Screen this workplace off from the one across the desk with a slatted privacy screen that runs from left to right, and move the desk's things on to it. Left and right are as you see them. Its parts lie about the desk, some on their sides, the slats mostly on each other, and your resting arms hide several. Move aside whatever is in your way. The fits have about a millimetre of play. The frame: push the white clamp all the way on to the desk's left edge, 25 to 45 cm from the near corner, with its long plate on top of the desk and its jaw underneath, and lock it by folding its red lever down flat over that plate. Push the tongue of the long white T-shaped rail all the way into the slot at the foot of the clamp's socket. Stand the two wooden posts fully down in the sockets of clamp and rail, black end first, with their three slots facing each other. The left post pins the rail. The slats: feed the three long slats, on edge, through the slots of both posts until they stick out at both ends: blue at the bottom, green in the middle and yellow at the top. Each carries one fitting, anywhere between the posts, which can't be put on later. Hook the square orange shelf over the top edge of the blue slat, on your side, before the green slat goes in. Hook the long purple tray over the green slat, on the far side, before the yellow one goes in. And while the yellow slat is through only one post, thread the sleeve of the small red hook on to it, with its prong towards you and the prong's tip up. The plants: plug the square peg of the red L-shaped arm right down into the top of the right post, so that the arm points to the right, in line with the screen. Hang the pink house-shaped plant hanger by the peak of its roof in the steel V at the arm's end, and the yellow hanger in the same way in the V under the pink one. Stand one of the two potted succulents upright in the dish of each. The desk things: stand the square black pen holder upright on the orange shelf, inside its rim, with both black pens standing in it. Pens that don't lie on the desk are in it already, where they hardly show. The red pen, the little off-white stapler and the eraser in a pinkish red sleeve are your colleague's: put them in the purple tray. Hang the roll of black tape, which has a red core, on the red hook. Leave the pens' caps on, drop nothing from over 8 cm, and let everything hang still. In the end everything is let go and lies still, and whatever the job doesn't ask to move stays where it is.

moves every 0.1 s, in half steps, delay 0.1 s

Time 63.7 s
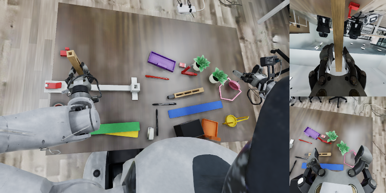C569 R666651334479556580597499526121e662652214 L475665319486535593403513481026e429590240

L476490478514518523490
L483496483509512515490
L487508491505506508490
L492514497502504504490
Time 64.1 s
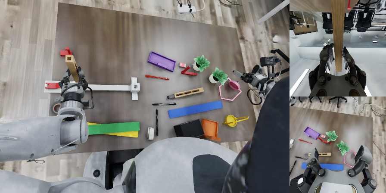C569 R666651334479556580597499526121e662652214 L472664316492527596400503491026e428588237

L494516496502504504490
L496516496502502506490
L496516494502502506490e507504518
L498516496
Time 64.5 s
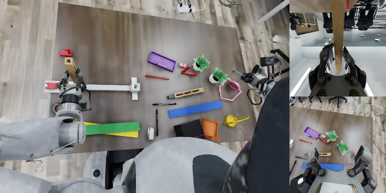C569 R666651334479556580597499526121e662652214 L471666315494524597400500494026e429589239

L498512496
L500506498
hold
hold
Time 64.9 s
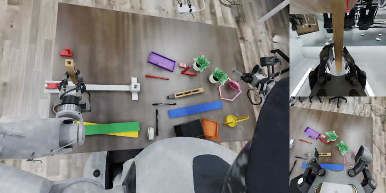C569 R666651334479556580597499526121e662652214 L471667315494525597400500494026e429589240

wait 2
L498510500500502500490
L498520500
L498520500
L500518500
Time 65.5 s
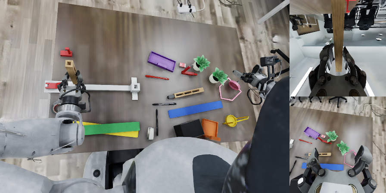C569 R666651334479556580597499526121e662652214 L471671315495524597400500495026e430591242

L500516500
L500518498
L500524498
L500526500e500522500
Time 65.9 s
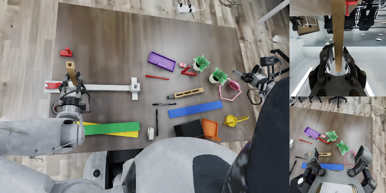C569 R666651334479556580597499526121e662652214 L471674315495524597400500495026e431594243

L500518500e497518492
L498516498
L498516498
L500518498
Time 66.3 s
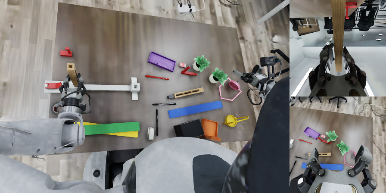C569 R666651334479556580597499526121e662652214 L471678315495524597400500495026e431597244

L500512500
L500512500
L500514500e497514492
L500516500e495516490
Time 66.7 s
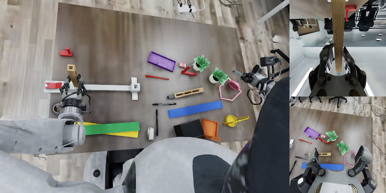C569 R666651334479556580597499526121e662652214 L471680315495524597400499495026e431598244

L498510498
L498504498
hold
hold
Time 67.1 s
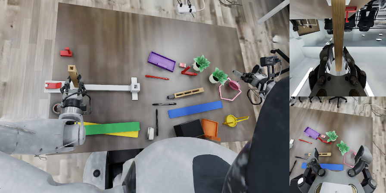C569 R666651334479556580597499526121e662652214 L471681315495524597400500495026e431600244

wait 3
L500502498498500500522
L500502498498500500522
L500500500498500500519
L502496502
L502494502
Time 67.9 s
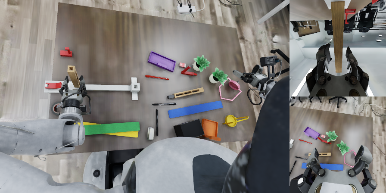C569 R666651334479556580597499526121e662652214 L471682315495526596400500495047e431600243

L502494502
L502496502
L500496502
L500496502
L500496502
L502494502
L502494502
L502496502
L500496502
L500496502
L502496502
L502496502
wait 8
R510494471497494514460 L500494478
R518490445496488528460 L503488454
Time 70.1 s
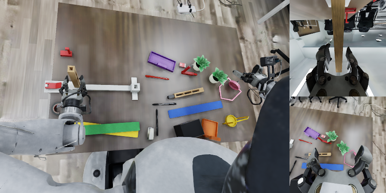C569 R665650331474556579596503529109e663651213 L471680314495525597400500495047e430599242

R527494458497496518460 L499494462
R520502471495498516466e522476472 L493484460499494490500
R508502469492492525478e532464472 L488468449501490480500e473488424
R514506473489494519490 L490470449499490480500e474488420
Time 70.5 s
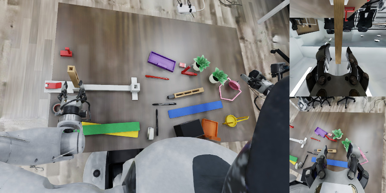C569 R668649324460552576592521534058e665649209 L471676305494525597400506492047e428598234

R514506473488494523500 L483474463498486476500
R508502469486494529500 L480474473498484468500
R512504469484496531500e537452479 L477474482498484466500
R508504471482496531500e540444475 L477476488500484466500
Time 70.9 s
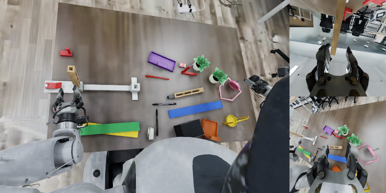C569 R669649317445548568582545535056e670643207 L467671298490529595406530481047e424595216

R512514469476498528500 L476478494500482466500
R508512473476498530500 L476480496500482466500
R504508478476502530500e526460492 L476478500502482466500
R502510478474504528500e527452488 L476480502500482466500
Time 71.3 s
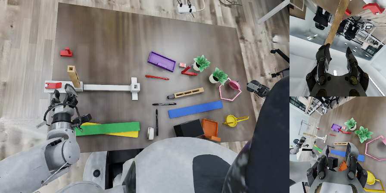C569 R670650313435545561571565528056e675636205 L463668297487532594418549471047e424594203

R502516476471504522500 L476480504500484466500
R502516476469506522500 L476478506502484466500
R497512480469508520500e517462491 L474482508500482466500e511496459
R495514482467510516500e519454489 L476482508500482466500e510496467
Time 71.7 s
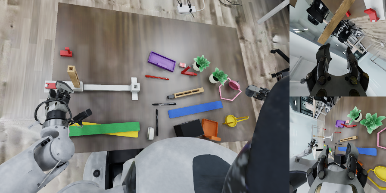C569 R670652309429545555559580510056e678629203 L459665298484537592437568462047e426595191

R495520482465512508500 L478484508500484466500
R493518484466514504500 L476486508500484466500
R489516487468516498500 L475482512502484468500
R487518489469518492500e509466483 L477482514502484468500
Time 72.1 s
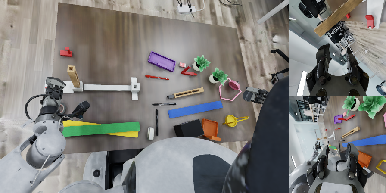C569 R669656305433555550555582482056e680623201 L455662300484542589461580455047e429595184

R483520493473518488500e509464481 L477484514500482466500
R481526491471518484500 L473484514500482466500
R478528496477520482500 L473484516502484468500e505500490
R474526500481520479500 L473486516502484468500e502500494
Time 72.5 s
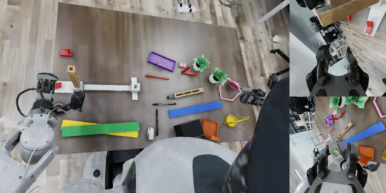C569 R665662305450573547558568455056e681619198 L451660303485547587492587451047e431597180

R472528500482522477500 L475490514500484468500
R472530504484522477500 L473486514500482468500
R464536504484522477500 L473486516500482466500
R460540507484522477500 L473486518502484466500
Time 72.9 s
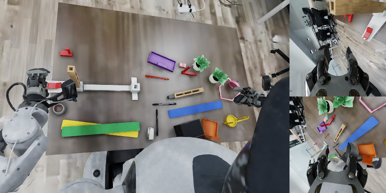C569 R662668305470584545558553438056e682617199 L447658305487552585516585450047e431598179

R453542511485522481500 L473488518502484468500
R449548516487524483500 L473488516500482468500e496502506
R449556510481522485500 L475488516500484468500e497498508
R448568506475524486500e524424615 L477490516500486470500
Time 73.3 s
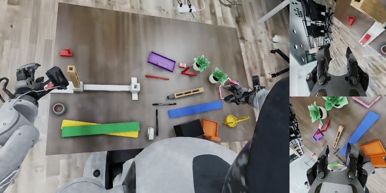C569 R654675309487590542550543425056e685610209 L443656308491555583542578454047e431600180

R456558501477518490500e513454599 L481494511501490480500
R454560503477516494500e503466606 L485494511501490484500
R455560511480514495500 L485494511498488478500
R461554511482512495500 L483494513500490478500
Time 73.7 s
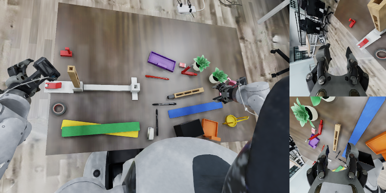C569 R644688311496596528538527412056e686601231 L440655310493557582560568458047e431601181

R461552511478510498500 L481492513501490480500
R457556515476510500500e460462623 L483496511498488476500
R459550517478508498500e454460617 L483494511500490478500
R467542522479504493500 L483494511501490480500
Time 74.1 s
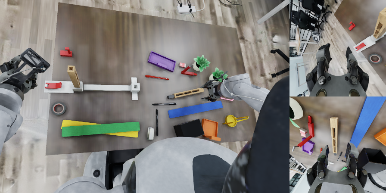C569 R636698313497599512530512405056e679597252 L437654312497558582574557463047e430602182

R462548525480504495500 L483496511501490480500
R463552519480502495500 L485496511499490482500
R471536514488500497500e439482572 L488498507499492488500e495492508
R486516507e459472543 L487496509499490480500
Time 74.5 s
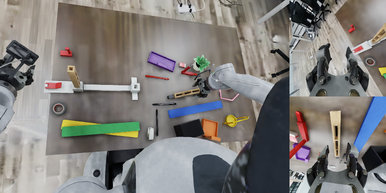C569 R629706315498600501528501404056e671594266 L436653314499558581581548467047e430602184

R502500506 L481498511498486470500
R502498504 L473496514500484468500
L475496514500484468500
Re487482511 L484498507499490480500
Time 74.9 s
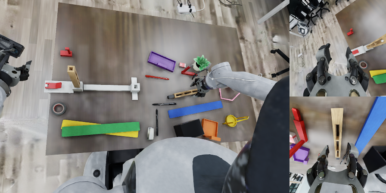C569 R630707316500600501528501404056e666591270 L432652317504558581594526477047e429602186

Re485480513 L486498507499492484500
R502498502 L487500509501490480500
L482500507499490480500
L484504505499490480500
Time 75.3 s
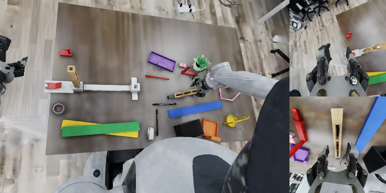C569 R630707316500600501529501404056e665589271 L430652318507558581598512482047e428602187

L484504507499490480500
Re489486509 L484508505499490480500e495488510
Re489486509 L486506505499492486500e497488508
L490506501500496494500
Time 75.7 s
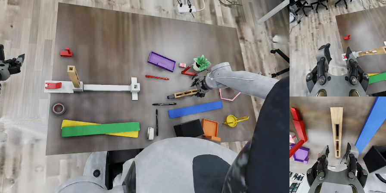C569 R630707316500600501529501404056e664588272 L428652319510557582599500488047e428601188

L496504500
L498504498
L498504498
L498502498
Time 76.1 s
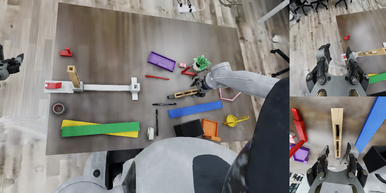C569 R630707316500600501529501404056e663588273 L427652319510557582599500488047e427601189

L496502498
L496504498
L496502498
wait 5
R502520502
R502540504
R504546500
R502542498
R500528500e479506517
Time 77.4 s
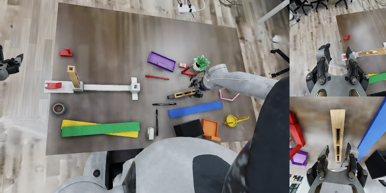C569 R630715316499600501528501404056e661591275 L427652319510557582599500488047e428601188

R500516500e481498515
R502504500500500498460
R502500500500502500460
R502500500500500500460
